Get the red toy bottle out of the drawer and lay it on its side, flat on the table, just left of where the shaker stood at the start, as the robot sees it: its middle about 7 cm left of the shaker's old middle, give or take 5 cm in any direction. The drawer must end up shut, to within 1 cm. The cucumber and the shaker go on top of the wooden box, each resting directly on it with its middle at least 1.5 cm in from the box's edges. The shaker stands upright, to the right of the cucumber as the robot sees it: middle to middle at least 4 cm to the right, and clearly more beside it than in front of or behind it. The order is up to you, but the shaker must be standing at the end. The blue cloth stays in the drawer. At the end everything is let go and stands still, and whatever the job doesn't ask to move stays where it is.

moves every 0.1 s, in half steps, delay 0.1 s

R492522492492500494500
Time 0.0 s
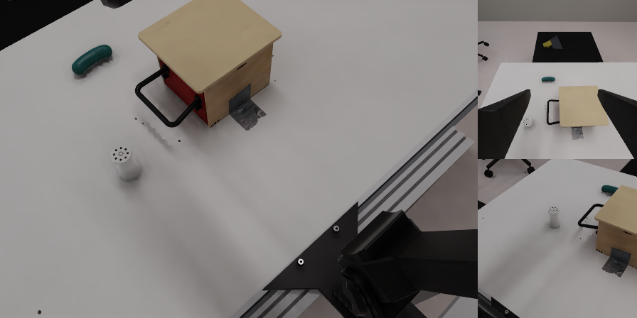C562 R480563343450562560577499564086

R486544485487500489500
R475574473477500481490
R465594465470500476490
R461606460466500471490
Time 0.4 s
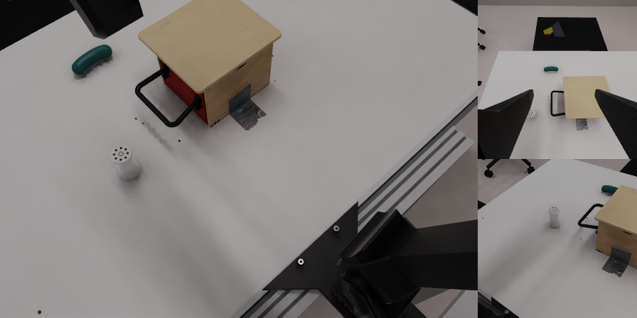C562 R475576338458576550576499565072

R463606459466500471500
R463606458466500471491
R461604458467500473500
R461604460467500473490
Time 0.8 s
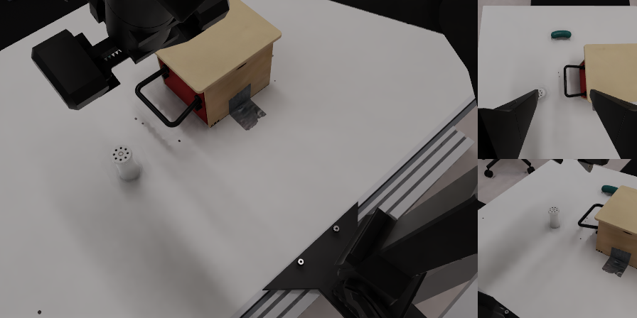C562 R467598330475592530576499565060

R461604458464500472500
R464592461469500475492
R469580466472500478500
R476556477480500486500
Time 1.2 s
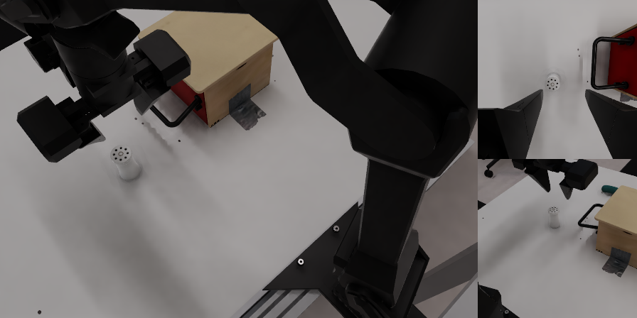C562 R460617322493599509576500565048

R484540485487500489500
R492520492493500496500
R498506499
hold
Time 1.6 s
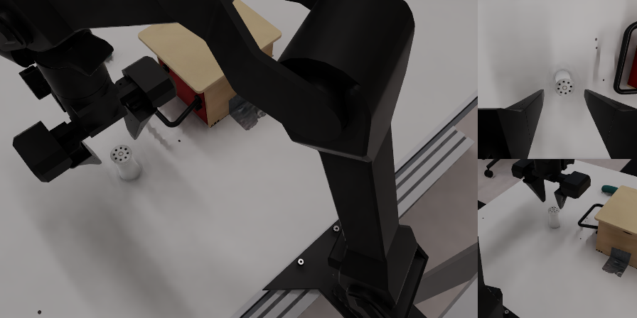C562 R458623320497600502576501565052

hold
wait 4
R500518502
R502536501
R502542501
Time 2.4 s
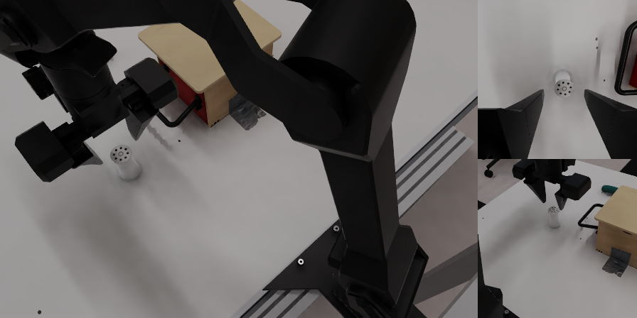C562 R458625320497600502576501565052

R500536502
R499528502
R498524500
R500518500
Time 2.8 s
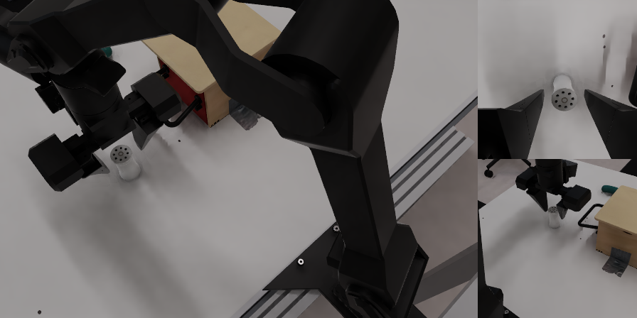C562 R458632321497600502576501565052

R500514500
R500508500500500500460
R500502500502500500460
R502502500500500498472
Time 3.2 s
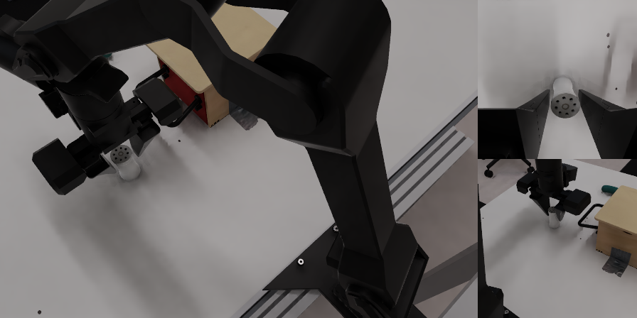C562 R458633320497600503576501565025

R500500500500500500484
R500500498500500500484
R500500500500500500484
hold
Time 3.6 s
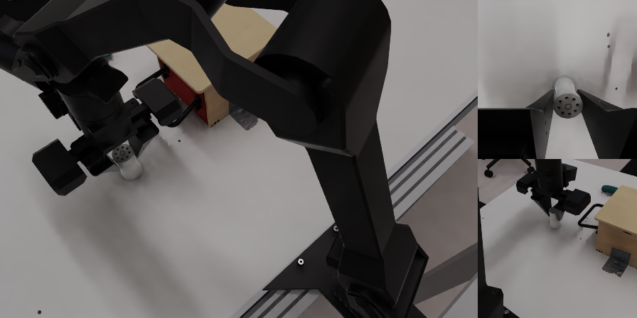C562 R458633320497600503576501565025

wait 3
R500474500
R502448500
R508420508
R514408515
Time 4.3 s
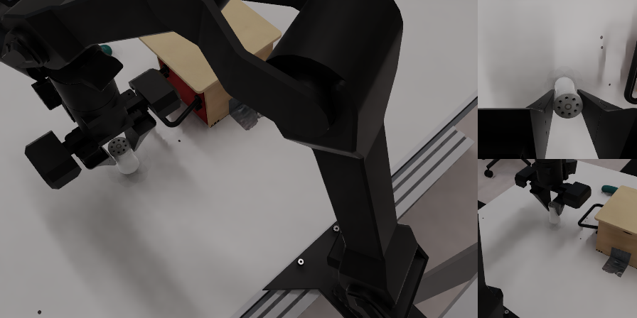C562 R459625321497600502576500565025

R535408541
R552416562502498500490
R564430577
R567440581
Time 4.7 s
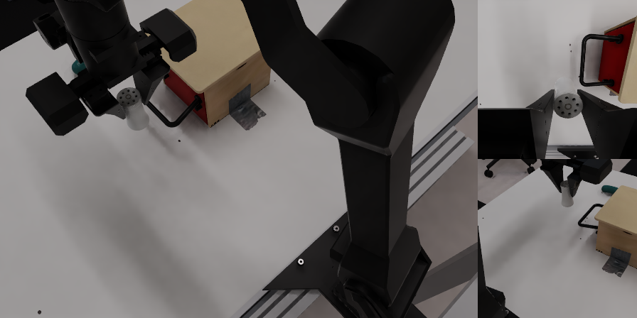C562 R468608331497600503576500566025

R571454588
R572466592502500500490
R574484593
R574492595501498498490
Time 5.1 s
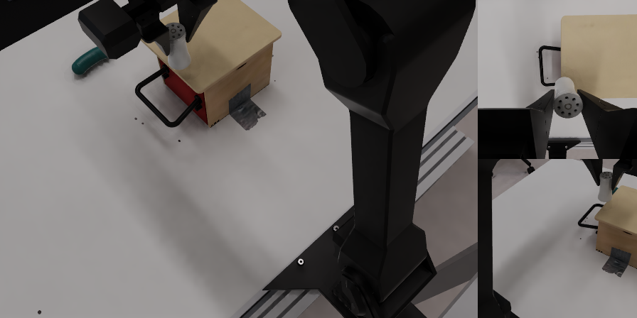C562 R483601349498600503576499565025

R566500587
R560506576
R544506553
R530504538
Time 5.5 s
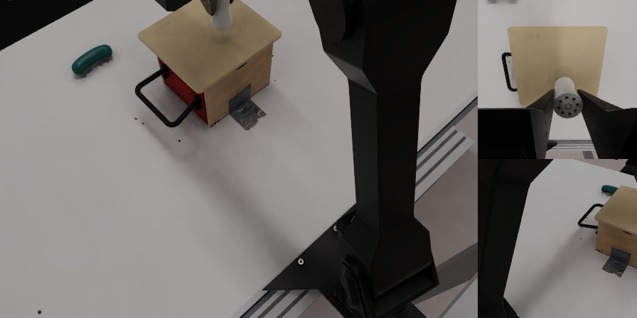C562 R495602365499600503575499566025

R511502518
R504502507
hold
hold
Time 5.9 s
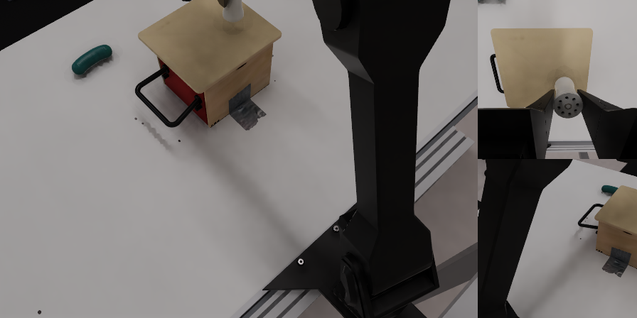C562 R497602367499600503575499566025

hold
R498514500
R498528500
R500530500
R500524500
R500518502
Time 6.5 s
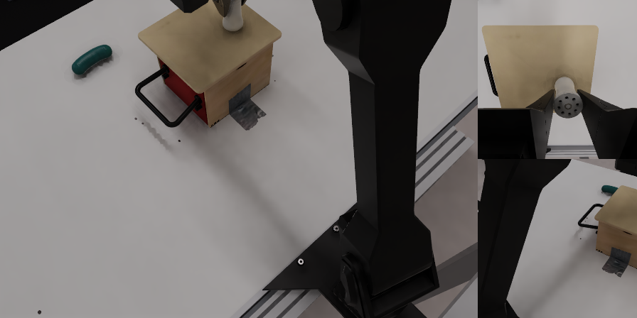C562 R496607367499600503575499566025

R500514502
R500510500
R500506500
R500506500
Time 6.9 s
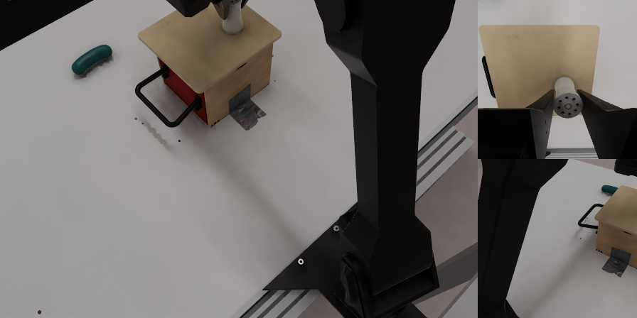C562 R496608367498600504575498566025

R502506500
R502506500
R500508498
R500506500
R502506500
R502506500
R500506500
R500506498
R502506500
R502506500500500498521
R500506500500500498521
R501508498498500499518
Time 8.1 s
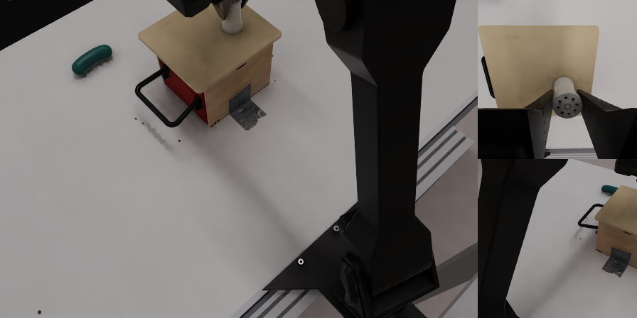C562 R496609367499600504575498566047

R500500500
hold
hold
hold
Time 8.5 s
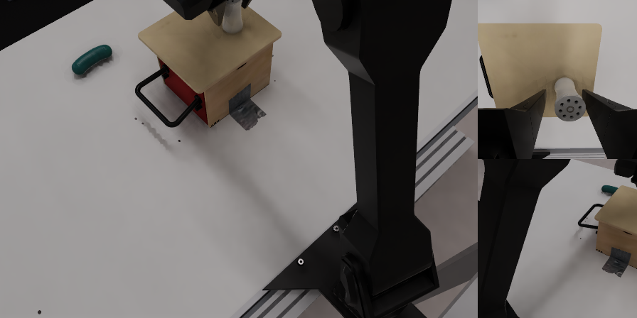C562 R496609367499600504575498566046

R502476500502500500500
R500452498
R494438491505502495500
R486438483506500492500
R460468460508500492500
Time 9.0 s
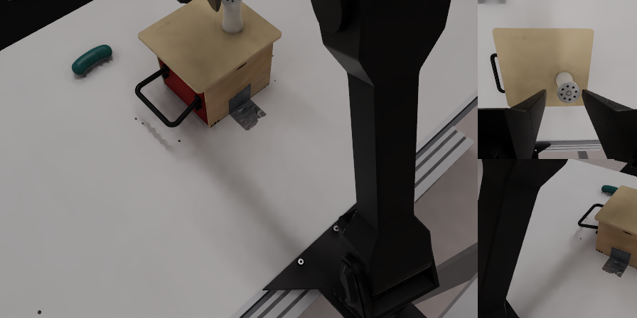C562 R495598365502600506575494566046

R441494442508500492500
R427526429508502490495
R425540430510502491495
R426550432510502489500
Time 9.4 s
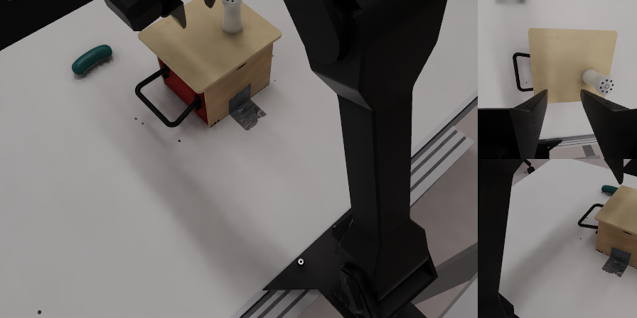C562 R481601352508599512574486566039

R426552432510502489500
R436548439510502489496
R442546448508500492500
R459532465505500495500
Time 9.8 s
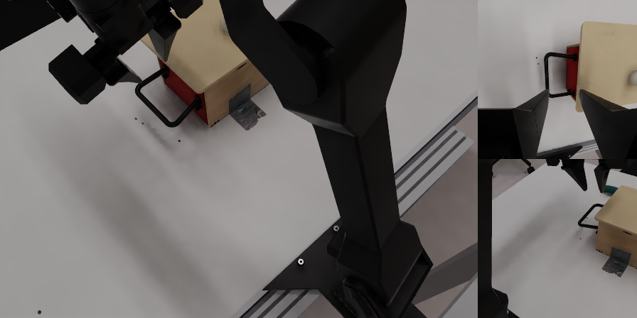C562 R468611340515597519573476564034

R473522474503502497500
R489510488
R497504497
hold
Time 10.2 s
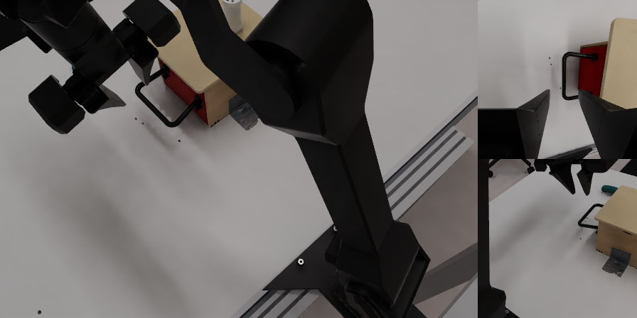C562 R464614337516597520573475563036

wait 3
R506526507
R510550514500498498500
R514562515
R511556512
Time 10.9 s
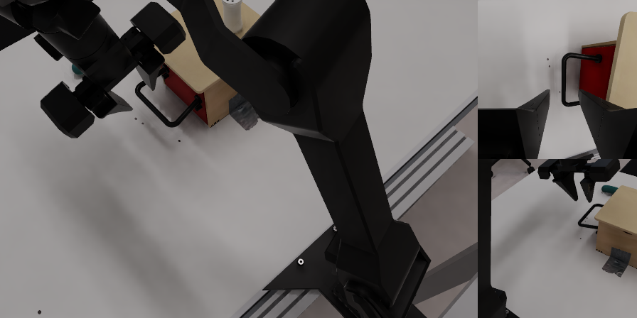C562 R466621339517597520572474564036

R510546508
R506534507
R505524505
R505520503
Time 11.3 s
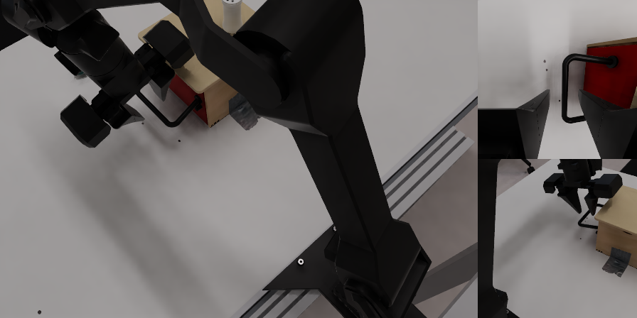C562 R467629340517597520573474564036

R502510501500500500463
R500502500500500500463
R500500502500500500478
R500500502500500500494
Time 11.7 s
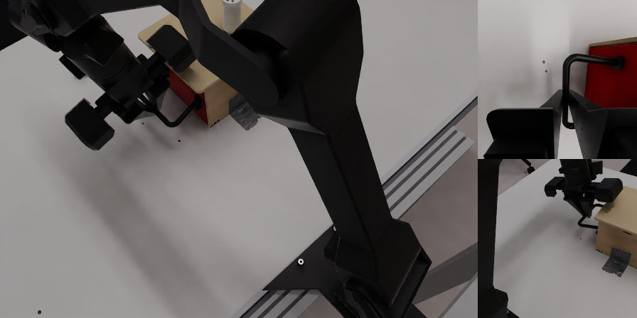C562 R467630340517597520572474564006

R500500500500500500494
R500500500500500500494
R491500490
R481500482
R463500468
R450498455
R440498447
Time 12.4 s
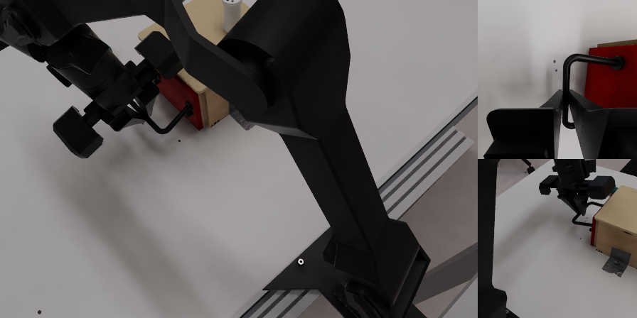C562 R461630335518596520572473564006

R439500443
R441498444
R445498450
R457500459498500500494
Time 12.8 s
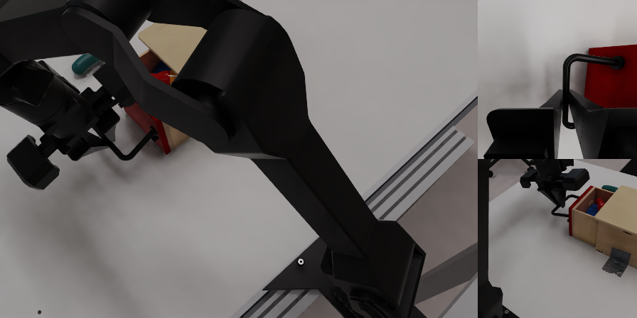C562 R450630325518596521572473564006

R468498469
R476498479
R484500485
R490500492
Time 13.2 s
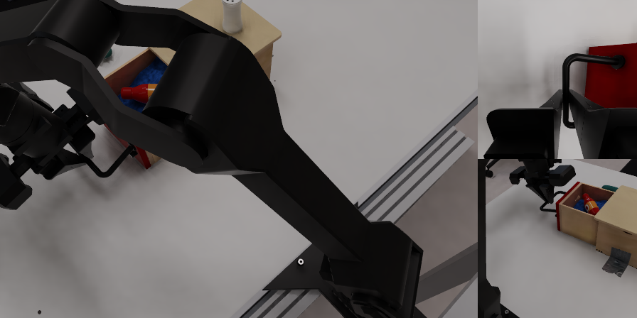C562 R445630320518596520571473565006

R495500497
hold
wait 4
R498498500500500502526
R500500500500500502526
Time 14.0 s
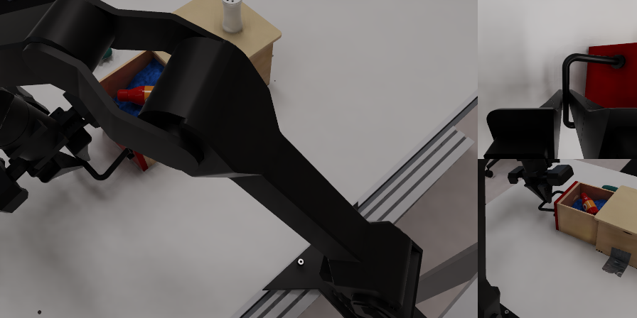C562 R444630319518596520572474564009

R498500500500500500522
hold
hold
hold
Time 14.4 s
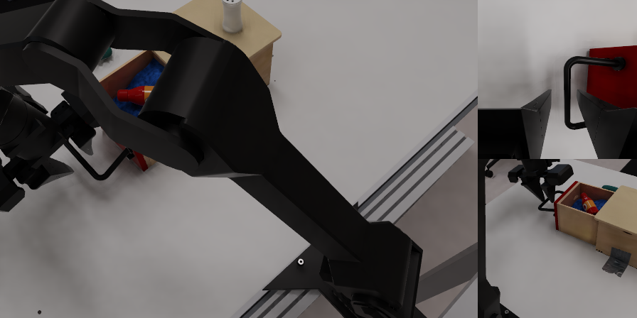C562 R444630319517597520572474564032

hold
R497476495499494502500
R491452490497486503500
R500436498493472506500
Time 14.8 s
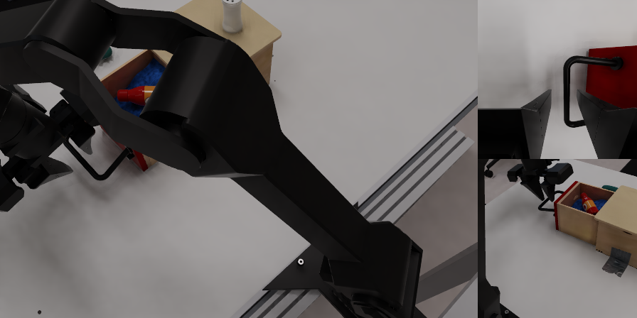C562 R443626319515597520570476567032

R511434510493464506500
R533442533489452507504
R551446549487444507500
R565458563487442507507
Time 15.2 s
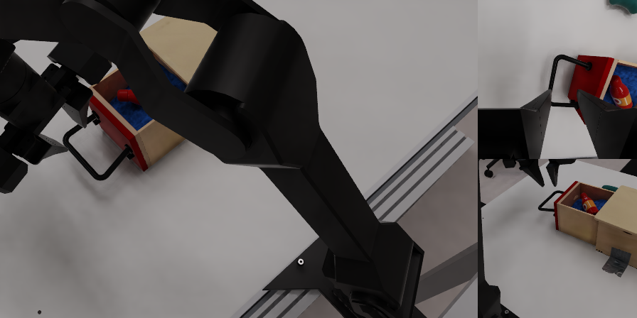C562 R449614324505599515546484587035

R567466566487442505500
R565480565486446503506
R560490562488448501500
R546496544492462500500
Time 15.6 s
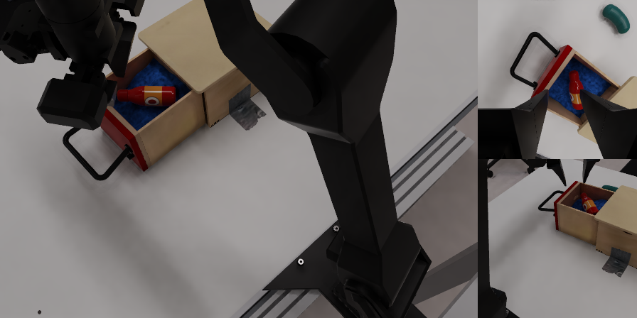C562 R462609338498600506511494599042

R532498531494474499500
R514500515496488499500
R503500505
hold
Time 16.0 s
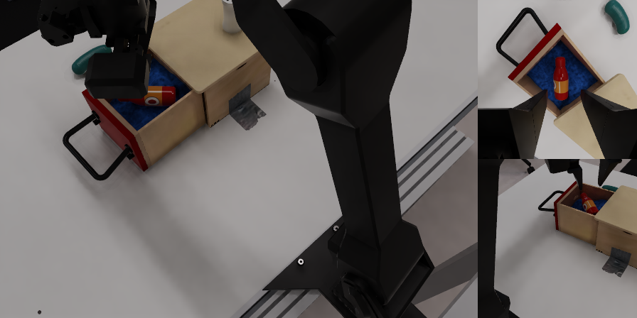C562 R466609342498600503499497600042

hold
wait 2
R504522499500496500500
R508544498500490500500
R510552500500492500500
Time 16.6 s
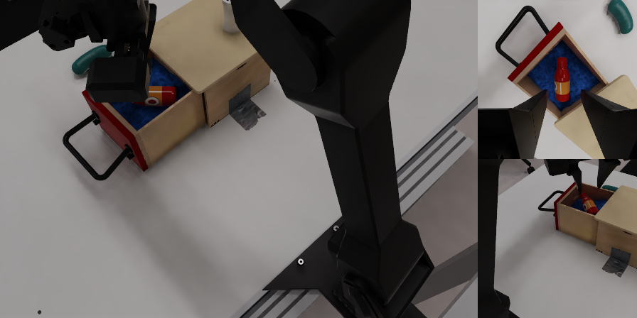C562 R467613341499600503497497600042

R504546499
R502536500
R500528500
R500522502
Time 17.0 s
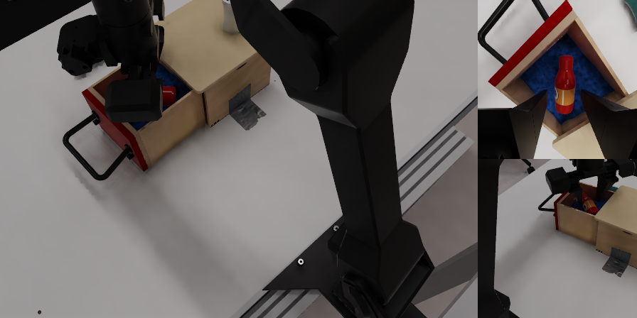C562 R467621341498600503495497600042

R498516500
R500510500500500500466
R500502500500498500466
R500500500500500500480
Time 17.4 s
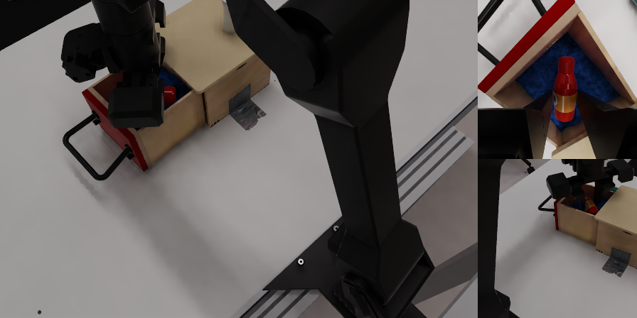C562 R467623341498600503495497600023

R500500500500500500485
R500500500500500500485
R500500500500500500485
hold
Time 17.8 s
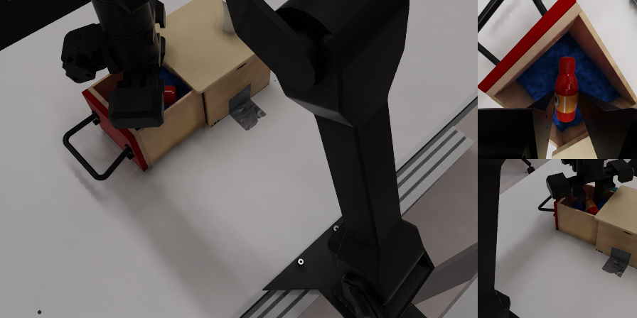C562 R467623341498600503495497600023

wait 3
R500472498502506500490
R497442497502512500490
R483422473506526501490
R472418453508538500490
R454446427510544500490
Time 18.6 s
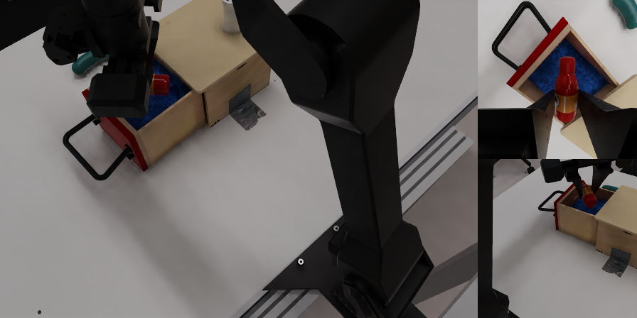C562 R464610336499600507511493599023

R443474411510544498490
R435514401509546496490
R435534401509550494490
R439556408508556492490
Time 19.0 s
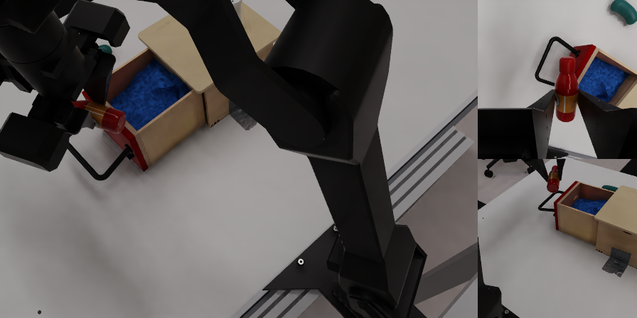C562 R452609318505599514541486590023

R440564412508556492490
R458578438508548492490
R474588461506540492490
R490578486502528493490
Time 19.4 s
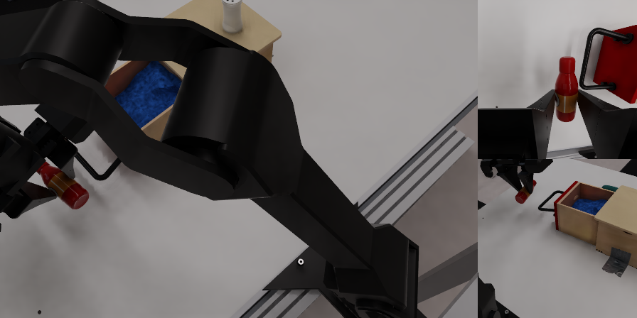C562 R443625304516597516568478570023

R495562495503522495490
R498544500501512498490
R500536500500506498490
R500524500
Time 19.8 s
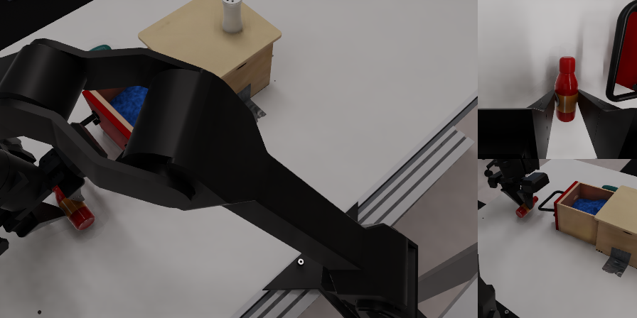C562 R442635304520597515574475562023

R500520500
R502510500
hold
hold
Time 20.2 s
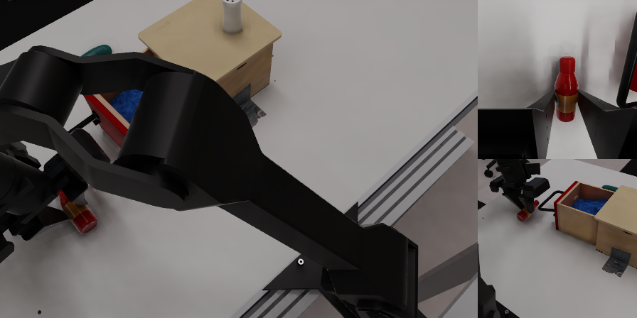C562 R442637304520597515574475562023

hold
hold
R500500500500500500517
R500500500500500500517
R500500500500500500514
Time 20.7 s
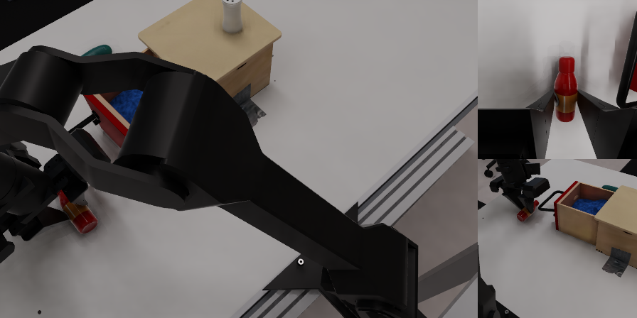C562 R442637304520597515574475562043

hold
hold
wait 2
R495474495502498500500
R492450492
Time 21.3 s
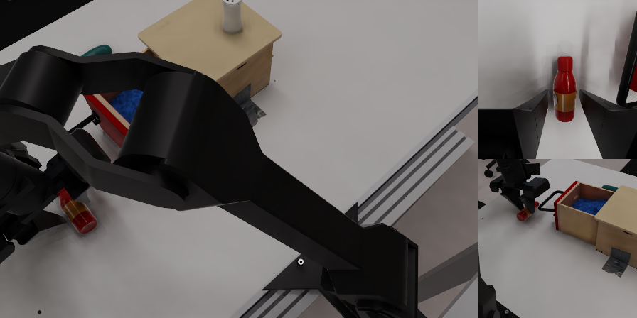C562 R441636304519597515574476562039

R487438507506496499487
R486440526508496498487
R487464550510496500471
R490486562510496498477
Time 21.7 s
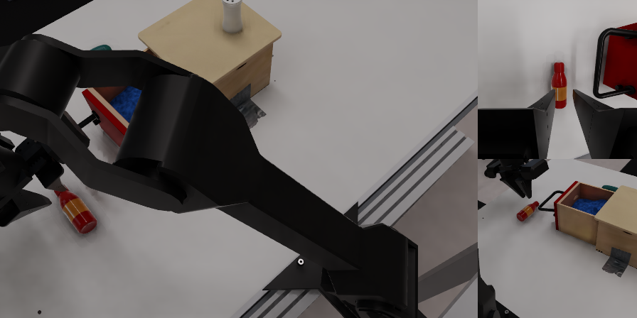C562 R439624308520596520572472563014

R503520553506498499486
R514538540
R539534542
R554516553
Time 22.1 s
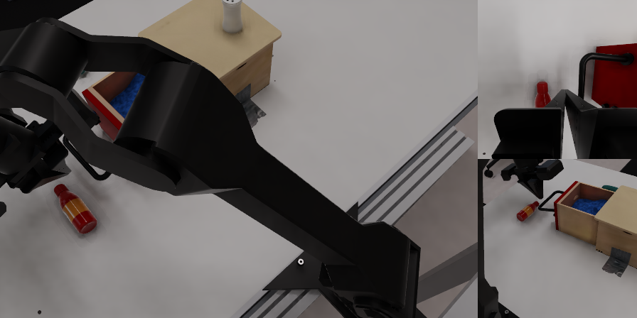C562 R442630317520595522572470563000

R565504563
R566504562
R566500560
R564500559501500498500
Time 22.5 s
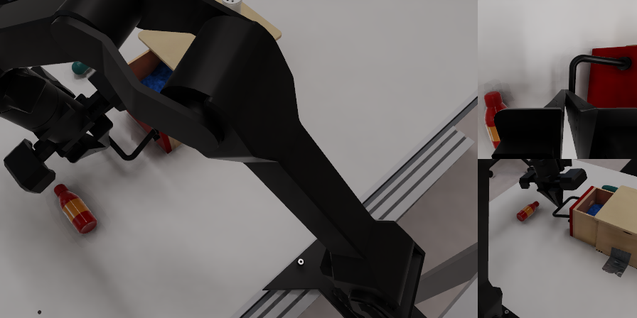C562 R454631329520596522572471563000

R553500547
R542498539
R531498527
R524498521
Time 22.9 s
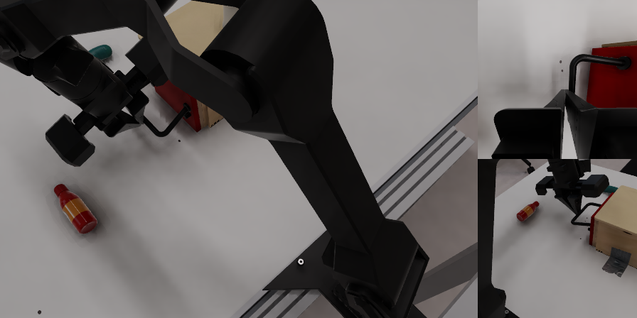C562 R464631337521595522572470563000

R516500515
R513500511
R508498506
R503498503
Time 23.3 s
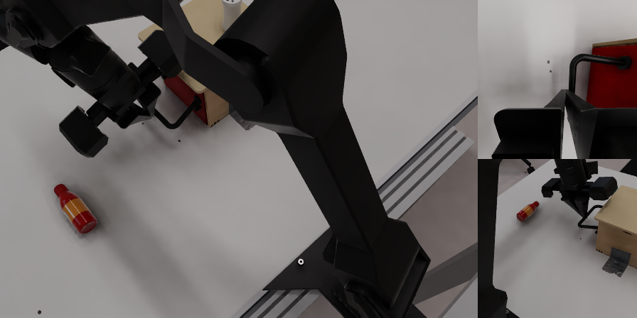C562 R466631339521595522572470563000

hold
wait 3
R490486494499512504500
R478474487496524507500
R472468496491538514514
